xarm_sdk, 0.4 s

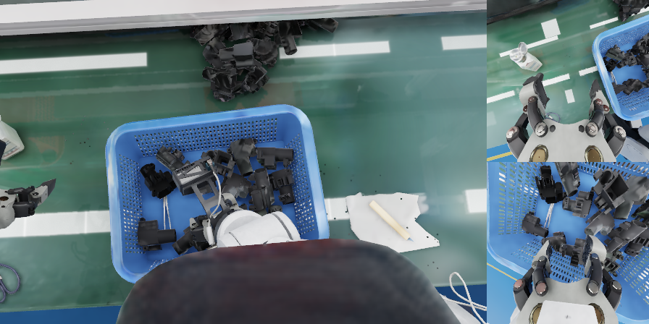R 301 64 113, 33 34 -88, 43 -89 -18, 62. L 363 363 216, 64 -18 -75, -27 -96 0, 82. Camera 178 8 1004, 24 -1 -97, -5 -100 0
right.set_servo_cartesian([301.2, 64.4, 112.8, -168.2, -25.9, 20.5])
right.set_gripper_position(434)
left.set_servo_cartesian([363.4, 362.9, 215.7, -180.0, -41.6, -15.9])
left.set_gripper_position(577)

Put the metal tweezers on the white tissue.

right.set_servo_cartesian([318.4, 119.7, 103.4, -167.8, -20.7, 15.5])
right.set_gripper_position(190)
left.set_servo_cartesian([363.5, 362.9, 215.8, -180.0, -41.6, -15.9])
left.set_gripper_position(588)
